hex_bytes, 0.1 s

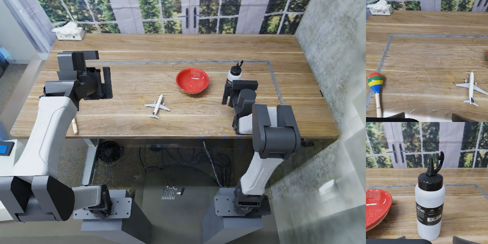R 239 742 633, 3 20 98, 100 0 -3, 74. L -287 589 501, -3 64 77, 100 -1 4, 73. Camera 835, 1 84 54, 100 -1 0

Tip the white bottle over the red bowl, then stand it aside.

80980F8B680C81E80301680080080080080080002D
